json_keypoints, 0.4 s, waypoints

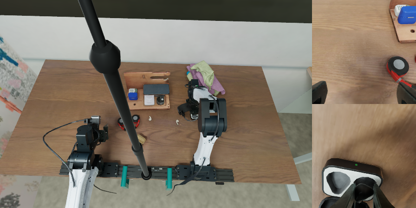R 358 -263 31, 6 -16 -99, 94 33 1, 17. L 194 253 145, 83 1 -56, 1 -100 0, 72. Camera -152 -36 1001, 49 0 -87, 3 -100 1
{"right": {"points": [350.2, -244.7, 149.1, 340.5, -269.4, 30.6, 375.4, -257.3, 31.0]}, "left": {"points": [94.2, 251.4, 212.6, 194.1, 206.9, 145.3, 193.1, 298.4, 145.6]}}

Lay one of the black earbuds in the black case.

{"right": {"points": [350.6, -244.6, 147.7, 334.7, -271.5, 29.2, 381.6, -255.2, 29.6]}, "left": {"points": [94.1, 251.3, 212.6, 193.9, 206.4, 145.2, 193.1, 298.7, 145.6]}}
